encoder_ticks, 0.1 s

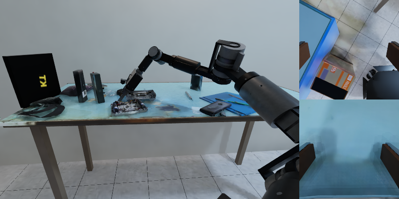R joints 22 67 -15 -39 134 75 -45, 790 -332 20, 30 53 -79, 87 -50 0, 62. L joints -37 70 -37 -70 -96 135 -57, 538 428 217, 31 -2 -95, -4 -100 1, 74. Torso joints 254. Base. Head -36 22. Camera 110 -26 291, 75 -55 -37, -59 -81 0
2301,2810,1880,1601,3571,2901,1531,62,1626,2843,1624,1251,956,3589,1399,74,254,0,0,2048,1640,2297

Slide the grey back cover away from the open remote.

2303,2790,1880,1583,3573,2898,1527,62,1626,2843,1624,1251,956,3589,1399,74,254,0,0,2048,1641,2297
